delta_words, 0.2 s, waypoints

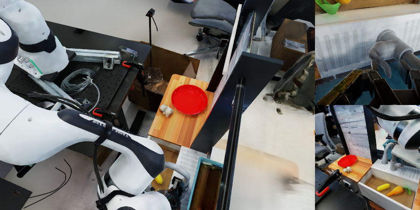R 76 715 83, 39 89 25, 31 -38 87, 38. Camera 914, 0 84 54, 100 0 0

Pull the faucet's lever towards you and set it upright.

R left 1 up 2 near 3 tipleft 1 close 1
